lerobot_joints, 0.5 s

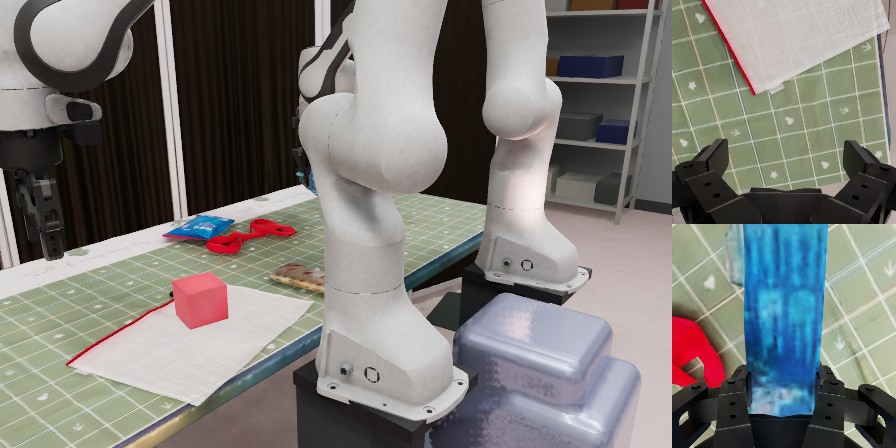R joints 8 12 -6 -132 2 144 -14, 526 -233 118, -1 0 -100, -52 -86 0, 40. L joints 69 -16 -24 -148 -9 133 108, 299 548 212, 0 -1 -100, -98 19 0, 85. Camera -446 832 467, 62 -72 -31, -76 -65 0
{"right_j1.pos": 8.0, "right_j2.pos": 12.0, "right_j3.pos": -5.9, "right_j4.pos": -131.9, "right_j5.pos": 2.2, "right_j6.pos": 143.5, "right_j7.pos": -13.7, "right_grip.pos": 47, "left_j1.pos": 68.7, "left_j2.pos": -16.1, "left_j3.pos": -24.1, "left_j4.pos": -148.0, "left_j5.pos": -8.9, "left_j6.pos": 132.6, "left_j7.pos": 107.9, "left_grip.pos": 100}

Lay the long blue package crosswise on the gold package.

{"right_j1.pos": 8.9, "right_j2.pos": 11.1, "right_j3.pos": -5.9, "right_j4.pos": -132.7, "right_j5.pos": 2.0, "right_j6.pos": 143.6, "right_j7.pos": -12.0, "right_grip.pos": 47, "left_j1.pos": 68.7, "left_j2.pos": -16.1, "left_j3.pos": -24.1, "left_j4.pos": -148.0, "left_j5.pos": -8.9, "left_j6.pos": 132.6, "left_j7.pos": 107.9, "left_grip.pos": 100}
